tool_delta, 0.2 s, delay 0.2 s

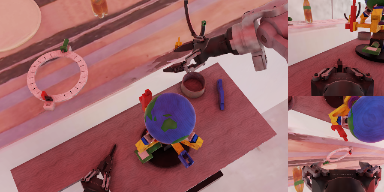R 68 693 465, -82 57 7, -33 -38 -86, 102. L -113 968 269, 34 27 90, 94 -1 -35, 13. Camera 882, 0 89 46, 100 0 0

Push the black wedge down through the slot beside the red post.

R500500500500500500499 L530500485499501506487
